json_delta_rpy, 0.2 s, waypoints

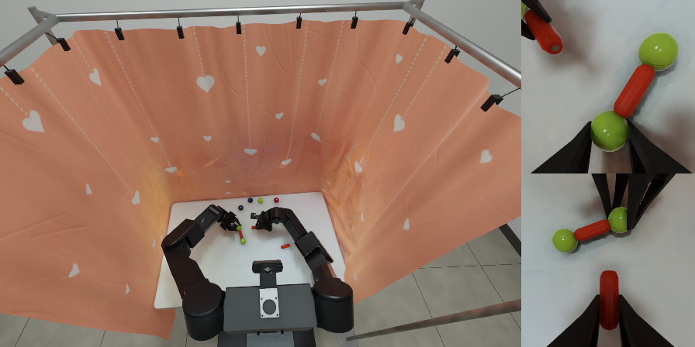R 452 32 68, 1 59 -80, 100 -3 -2, 17. L 473 145 27, -15 -62 -77, -72 61 -35, 33. Camera -117 26 1252, 63 -2 -78, -3 -100 -1

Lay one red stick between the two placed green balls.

{"right": {"position": {"x": 13.7, "y": 8.6, "z": -17.5}, "rotation": {"roll": -1.7, "pitch": 1.4, "yaw": -0.9}, "grip": 0.03}, "left": {"position": {"x": 0.0, "y": 0.1, "z": 0.1}, "rotation": {"roll": -0.1, "pitch": 0.0, "yaw": 0.1}, "grip": 0.26}}
